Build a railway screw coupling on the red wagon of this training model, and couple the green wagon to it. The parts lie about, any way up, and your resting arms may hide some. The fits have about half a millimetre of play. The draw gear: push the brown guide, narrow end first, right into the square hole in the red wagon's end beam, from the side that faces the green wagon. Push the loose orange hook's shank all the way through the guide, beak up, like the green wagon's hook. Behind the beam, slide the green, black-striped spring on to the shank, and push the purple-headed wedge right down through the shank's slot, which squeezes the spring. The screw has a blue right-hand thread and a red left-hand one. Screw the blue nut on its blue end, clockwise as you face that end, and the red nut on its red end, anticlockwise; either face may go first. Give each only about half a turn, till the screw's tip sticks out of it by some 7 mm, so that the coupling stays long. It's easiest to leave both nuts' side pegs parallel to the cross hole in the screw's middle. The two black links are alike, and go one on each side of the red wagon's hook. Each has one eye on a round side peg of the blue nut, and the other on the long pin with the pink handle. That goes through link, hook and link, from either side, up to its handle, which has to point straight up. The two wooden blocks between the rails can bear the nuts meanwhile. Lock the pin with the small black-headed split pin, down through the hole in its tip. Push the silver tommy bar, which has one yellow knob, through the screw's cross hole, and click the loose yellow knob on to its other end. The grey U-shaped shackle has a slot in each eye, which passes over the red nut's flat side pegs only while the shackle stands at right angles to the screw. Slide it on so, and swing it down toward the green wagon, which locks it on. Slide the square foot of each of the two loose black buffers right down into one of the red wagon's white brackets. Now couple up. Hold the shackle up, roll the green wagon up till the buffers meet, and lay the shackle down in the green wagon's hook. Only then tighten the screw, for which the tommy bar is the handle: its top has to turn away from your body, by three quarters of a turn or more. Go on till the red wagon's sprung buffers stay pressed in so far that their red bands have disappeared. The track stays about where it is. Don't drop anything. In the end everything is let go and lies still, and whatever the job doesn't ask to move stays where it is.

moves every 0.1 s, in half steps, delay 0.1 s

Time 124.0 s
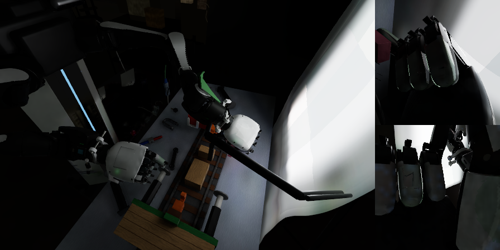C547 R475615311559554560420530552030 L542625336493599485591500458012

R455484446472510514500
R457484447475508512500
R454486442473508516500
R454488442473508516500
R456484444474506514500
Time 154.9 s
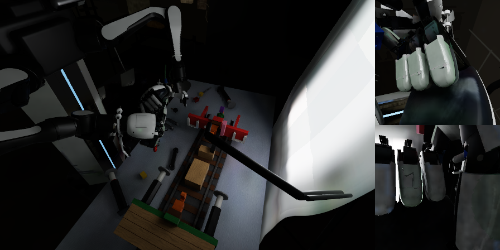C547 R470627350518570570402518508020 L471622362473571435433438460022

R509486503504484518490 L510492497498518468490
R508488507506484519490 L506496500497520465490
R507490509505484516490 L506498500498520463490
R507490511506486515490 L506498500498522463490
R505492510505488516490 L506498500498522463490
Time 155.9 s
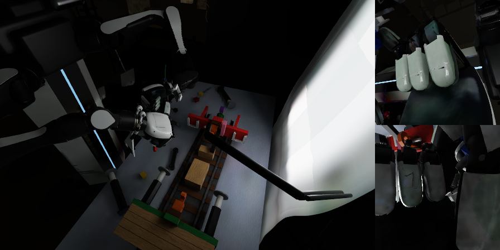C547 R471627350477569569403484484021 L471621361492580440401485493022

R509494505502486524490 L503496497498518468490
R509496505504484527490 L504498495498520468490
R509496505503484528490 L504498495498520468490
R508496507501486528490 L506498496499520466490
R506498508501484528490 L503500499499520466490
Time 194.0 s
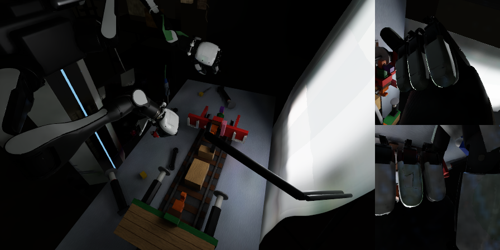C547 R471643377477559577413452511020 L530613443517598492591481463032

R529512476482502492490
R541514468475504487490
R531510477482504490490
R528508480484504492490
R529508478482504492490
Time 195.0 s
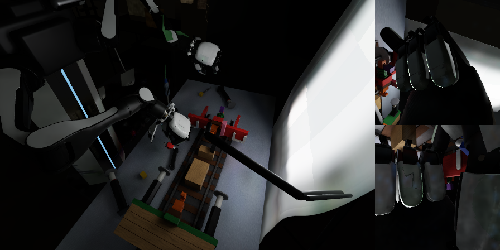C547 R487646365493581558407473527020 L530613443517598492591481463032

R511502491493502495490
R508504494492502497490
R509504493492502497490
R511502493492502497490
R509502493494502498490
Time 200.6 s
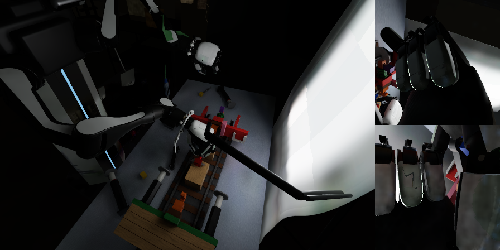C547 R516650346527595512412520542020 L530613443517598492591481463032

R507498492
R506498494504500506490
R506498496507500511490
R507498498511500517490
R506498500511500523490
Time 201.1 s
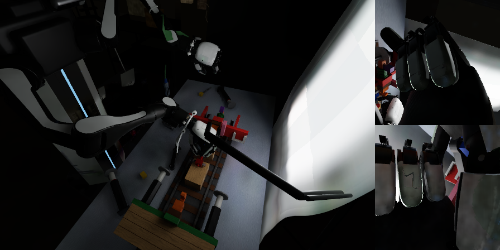C547 R517650346521597515410513542020 L530613443517598492591481463032

R509498499512500525490
R507498498513502524490
R507498498508502513490
R505498498
hold
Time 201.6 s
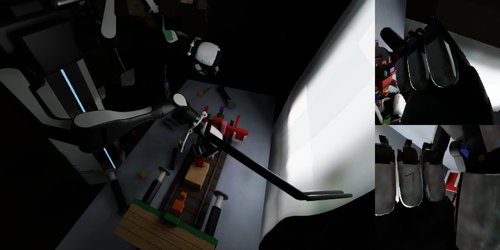C547 R518650345504597523410494543020 L530613443517598492591481463032

hold
hold
R501502503506500508490
R501502503512500515490
R504502501514502520490
R504500499512502521490
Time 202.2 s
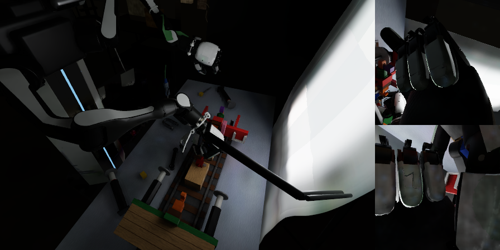C547 R518650345497596527410485542020 L530613443517598492591481463032

R506500502512502521490
R506500502511502518490
R506500502507504511490
R503500503
R501502504
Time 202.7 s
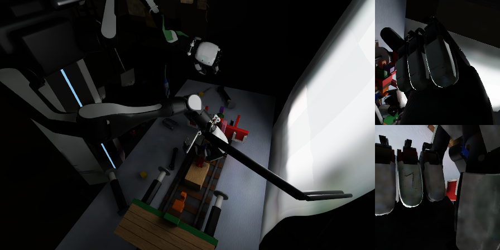C547 R518650345483592534414469541020 L530613443517598492591481463032

hold
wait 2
R499502502500500500521
R498502499500500500521
R498502499500500500517
R498500499500500500510
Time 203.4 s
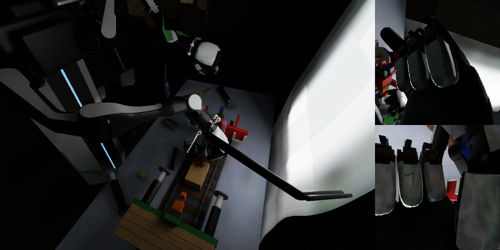C547 R519650345483592534414469541028 L530613443517598492591481463032

R499500497500500500508
R500502500500498500506
R500502500500500500505
R500500500500500500505
R501500498500500500505
R500500500500500500505
R500500500500500500505
R500500500500500500505
R500500500500500500505
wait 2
R508474496
R516448495
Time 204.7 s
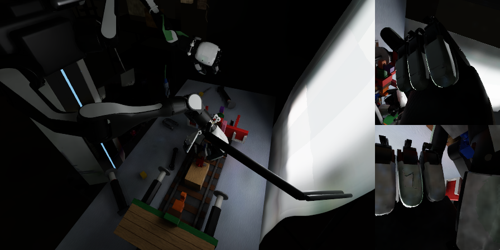C547 R519650346482592534414469540031 L530613443517598492591481463032

R504436499497494490500
R487436502491486482500
R449468512493482485500
R427494515494484487500
R425510508494488492500
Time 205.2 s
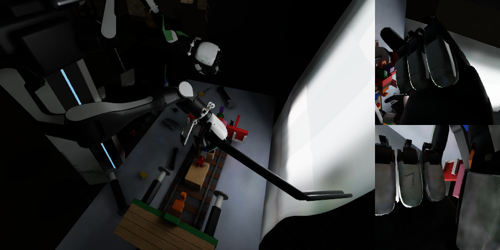C547 R516639347490595528408480534031 L530613443517598492591481463032

R424520506493488495500
R423524507492488493500
R427524509494490494500
R427534511496488494500
R429540509494488492500
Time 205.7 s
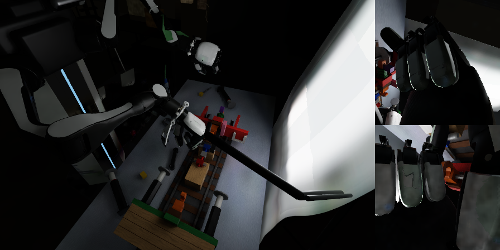C547 R499643351497597523404491526031 L530613443517598492591481463032

R432540508493488495500
R445546506492488497500
R463546502494490494500
R470542500495492496500
R473538499496492499500
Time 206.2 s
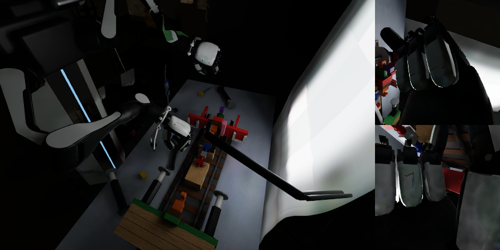C547 R489651353502598518402499518031 L530613443517598492591481463032

R481528500498494499500
R488522498
R494520498
R499518497
R499518497
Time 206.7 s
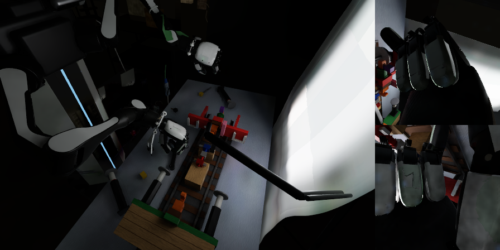C547 R486657352502598517401500515031 L530613443517598492591481463032

R499518497
R498518499
R500512500
R500506500
hold
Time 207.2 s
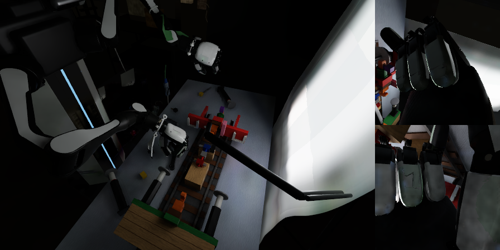C547 R486660352502599517401500515031 L530613443517598492591481463032

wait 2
R500512500
R500520500501502498500
R496522499
R494520498
R498514499
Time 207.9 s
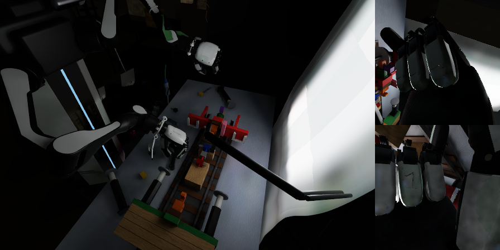C547 R486663352503598517401501516031 L530613443517598492591481463033

R499514497
R500514500
R498516499
R498512499
R498506499500500500467
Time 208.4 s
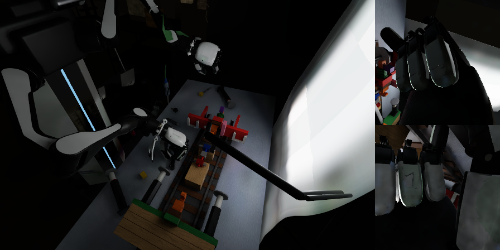C547 R486666351503598517401501516031 L530613443517598492591481463033

R500502500500500500467
R500502500500500500481
R500502500500500500489
R499502502500500500489
R499502502500500500489
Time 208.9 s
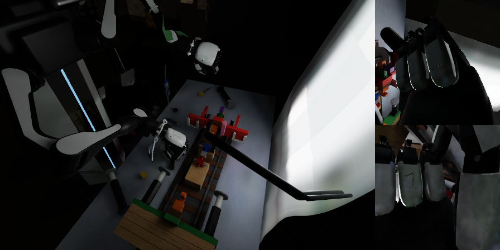C547 R486666351504598517401501516014 L530613443517598492591481463033

R498502499
hold
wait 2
R498474495497498501490 L500498494497500501500
R496446492496498501490 L500494487
R495446484486488497490 L501494479492500504500
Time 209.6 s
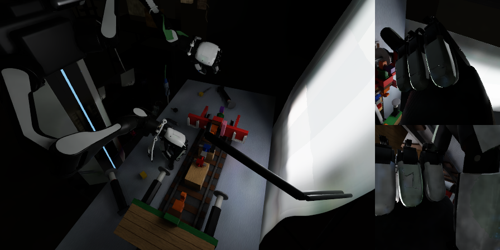C547 R484664351500599516401498515014 L530612443517598495591482462033

R499458472477478494490 L501494473488500504500
R490476469475476498490 L502492471487500506500
R485484469475476500490 L503490473490500505500
R490484475475476500490 L503488461484498505500
R491484478475476500490 L505486455483498507500
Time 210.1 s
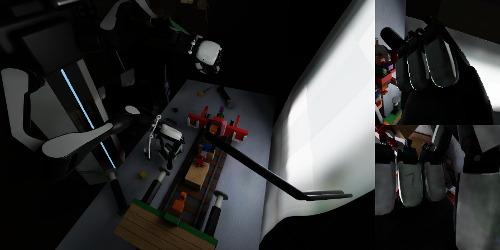C547 R483657345501600494400501494014 L531610439514599492591484462033

R493486483477478500490 L508480439480500508500
R496488488479480499490 L512474424480502510500
R496490492484484499490 L511472425482504509500
R498490495483484500490 L512474422484504509500
R499490496483482500490 L514478422487504508500
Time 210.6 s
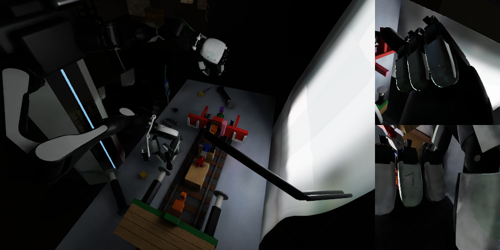C547 R481655342503597477402498479014 L533605427508598480592485463033

R501488496484482499490 L516478423489504509500
R501488496482482498490 L515482419489506509500
R503490497481484500490 L516486417489506509500
R502490501483484500490 L515490420489506509500
R502490505484482499490 L514496422490506509500
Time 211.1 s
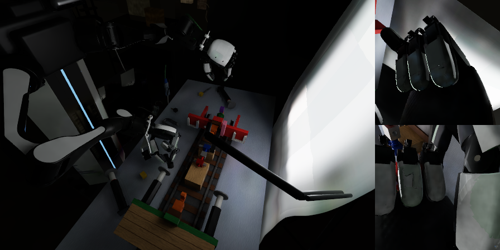C547 R482653341507592461407492464014 L536601407498595468592489463033

R504492508484482499490 L515500420490506509500
R504492506483482500490 L514502422489506509500
R506492508483482500490 L512510422489506509500
R507492509484482499490 L513518424488504511500
R507492509484484499490 L512522428489506509500
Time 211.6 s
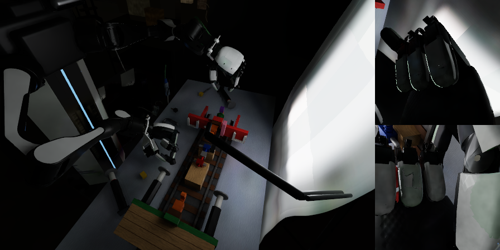C547 R483652342514584448413485452014 L539603390489590457592494462033

R507492509484482499490 L511532432489506509500
R509492511483482500490 L510542436488506511500
R509492510483484500490 L509544442488506511500
R511494512484484499490 L506554453488504511500
R512494515484482499490 L504564459488504511500
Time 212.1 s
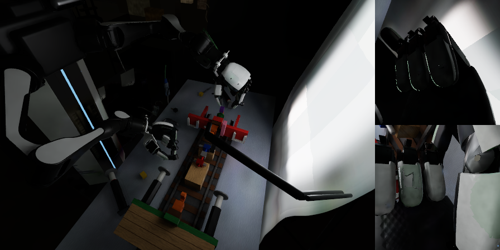C547 R484650343521576439420477444014 L541612376480583448591497460033

R512494515484482499490 L501566466490506509500
R516492516479480499490 L498566474494506506500
R517492519475476500490 L495568479494504504500
R519492524477476500490 L496546488
R521492526477476500490 L497520497
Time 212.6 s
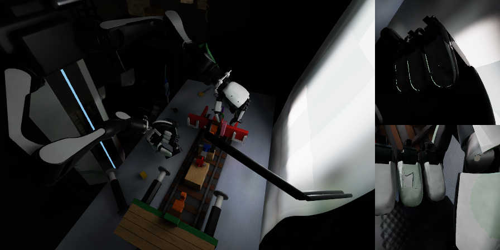C547 R487649347534562429433463436014 L541628369472576442591501458033

R522492527475474500490
R526490528475474498490
R526490528475476498490
R528492529475476498490
R529492531475476498490
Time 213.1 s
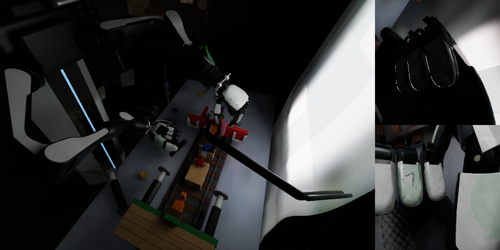C547 R492648353550544425449446433014 L541628369472576442590500457033

R529492531475476500490
R531490532477476500490
R533490533477476498490
R535488533476476496490
R535490533475476498490
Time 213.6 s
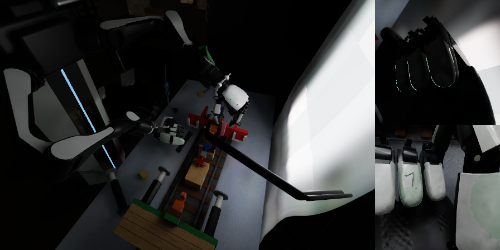C547 R499648361566527430464430439014 L541628369472576442590500457033

R535490533475476498490
R538490532477476498490
R525490519488486498490
R524490517491490497490
R524490521484486497490
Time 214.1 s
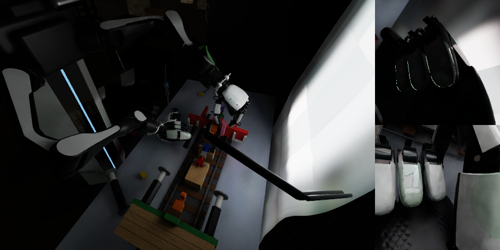C547 R504647366577516438474420446014 L541628369472576442590500457033

R524490521485486499490
R518490515492490497490
R519488507497496497490
R520492503494496498490
R521492501496496499490
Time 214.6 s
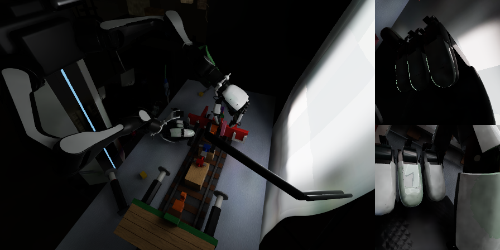C547 R508648369582511444479415452014 L541628369472576442590500457033

R521490501497496497490
R523490502497496497490
R518490502
R512490502
R506490502
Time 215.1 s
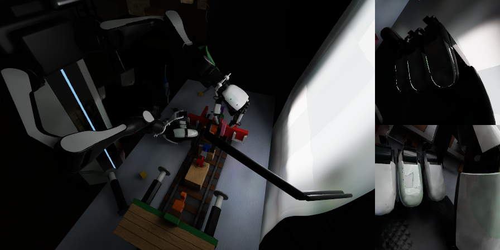C547 R511647369583510445480414454014 L541628369472576442590500457033

R505492504
R505492504
R503494503
R502496501
hold
hold
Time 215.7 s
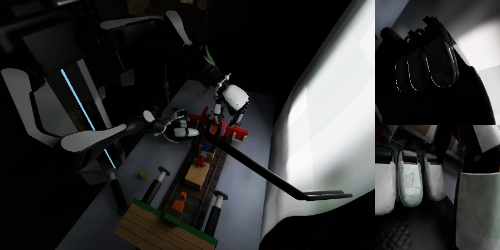C547 R512646369583509446479414453014 L541628369472576442590500457033

L499508497
L498514495
L496518494
L496518494
L496518494
L496518494
